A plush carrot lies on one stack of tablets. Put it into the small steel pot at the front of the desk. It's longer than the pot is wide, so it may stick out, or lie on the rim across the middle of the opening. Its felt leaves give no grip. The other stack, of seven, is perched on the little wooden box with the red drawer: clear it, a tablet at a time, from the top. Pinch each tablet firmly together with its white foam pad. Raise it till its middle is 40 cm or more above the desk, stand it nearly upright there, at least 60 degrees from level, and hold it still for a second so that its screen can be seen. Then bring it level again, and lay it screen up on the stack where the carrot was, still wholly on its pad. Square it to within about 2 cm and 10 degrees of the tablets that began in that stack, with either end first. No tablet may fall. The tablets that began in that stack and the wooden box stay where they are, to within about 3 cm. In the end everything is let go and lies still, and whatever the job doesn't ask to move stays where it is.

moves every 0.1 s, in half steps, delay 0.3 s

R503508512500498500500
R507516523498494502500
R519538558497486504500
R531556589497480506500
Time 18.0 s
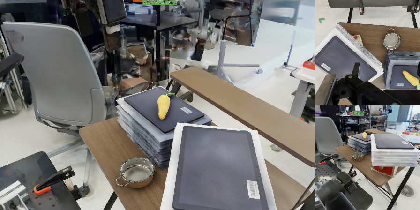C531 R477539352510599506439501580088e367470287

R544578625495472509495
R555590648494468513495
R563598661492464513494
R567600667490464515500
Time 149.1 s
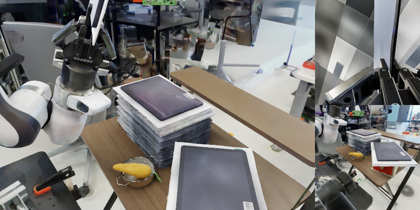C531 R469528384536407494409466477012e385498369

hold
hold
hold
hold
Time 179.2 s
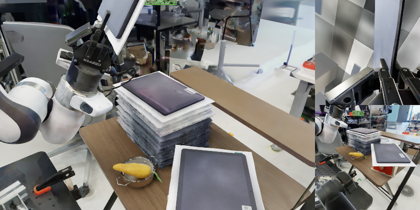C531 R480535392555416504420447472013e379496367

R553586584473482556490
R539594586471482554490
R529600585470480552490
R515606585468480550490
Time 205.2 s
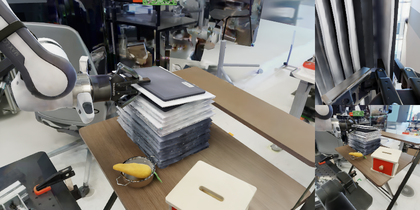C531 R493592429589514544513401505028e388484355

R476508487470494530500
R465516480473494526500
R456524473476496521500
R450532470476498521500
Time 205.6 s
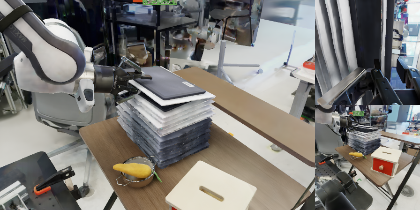C531 R493591430585532543528405516032e392480350

R441534463480498517500
R434530458482496514500
R443526467485496510500
R456522473487496508500
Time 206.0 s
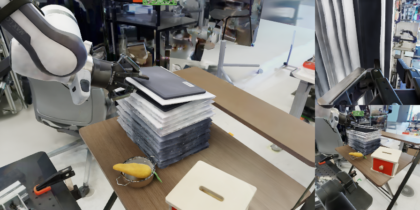C531 R489591427581542540536409522032e394476344

R470518484488496503500
R478516489490498501500
R483516490490498501500
R483518490490498501500
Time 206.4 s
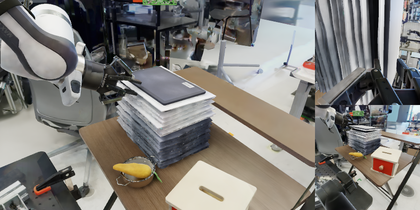C531 R484593424579546540539411524032e394474340

R485520492490498501500
R489516493494498501500
R496510497
R502506498
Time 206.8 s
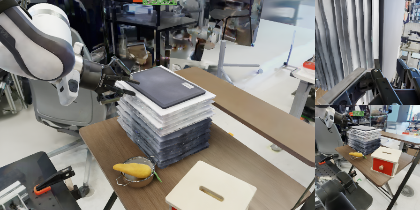C531 R483593423579547539539412527032e394474339

R504504501
R502504502
R502504504
R501504504
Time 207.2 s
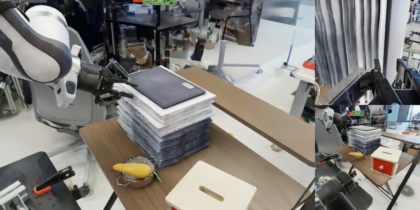C531 R482594422579548539539412528032e394474339

R502502504
R502502504
R503500506
R503500506
R503498506
R502498504
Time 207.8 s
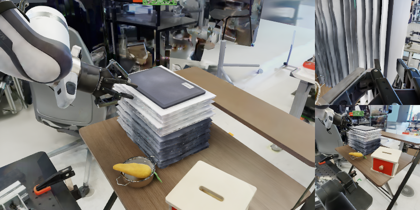C531 R482595422579548539539412529032e394474339

hold
hold
hold
hold
R494498499
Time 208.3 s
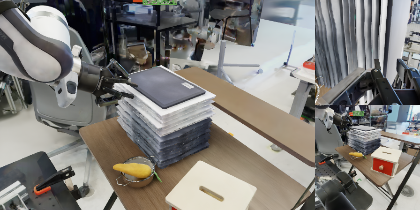C531 R482595423579548539539412528032e394474339

R485496496
R469490492
R454484486
R445476479500500500509
R444468469500502500509
R455466465498502498510
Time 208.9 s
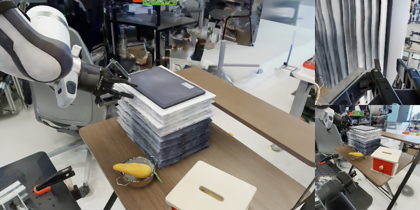C531 R481595423578548540539413528032e394474338

R465468466
R476476469
R483482474
R487488475
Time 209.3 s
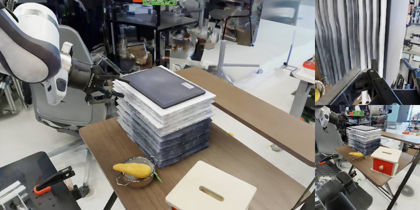C531 R475592422577548541540413528044e395471333

R489492479498504496500
R491494479498504496500
R492494481498504496500
R490494485
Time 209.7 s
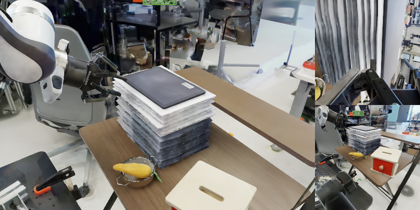C531 R474590421577549541540413528044e396470329

R493494489
R497494494
R500496498
hold
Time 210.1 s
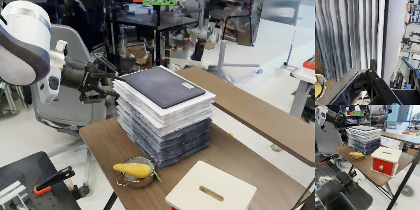C531 R473590419578548539539413528044e397470327

hold
R504502501
R504502501
R502502502
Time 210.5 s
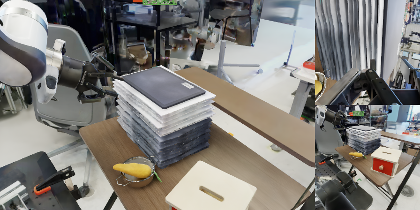C531 R473589419578548539539413528044e397469325

hold
R502502502
R500502502
R502502502
R501502504
R501502504
hold
hold
hold
R501500504
R501500504
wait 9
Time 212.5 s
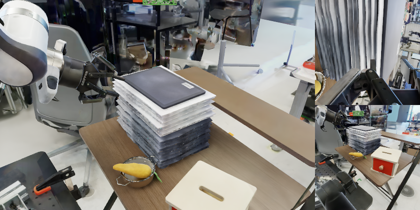C531 R473589419579548539539412528044e397469326

hold
hold
hold
hold
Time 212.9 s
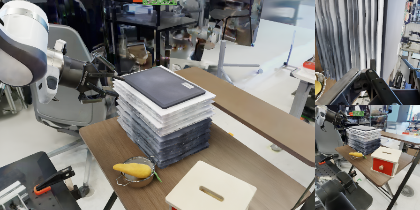C531 R473590419579548539539412528044e397469326

hold
hold
hold
hold
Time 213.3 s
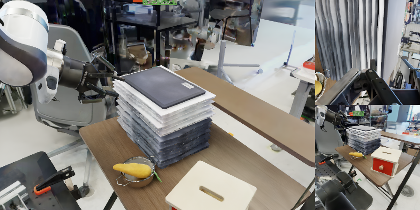C531 R473590419579548539539412528044e397469326

done
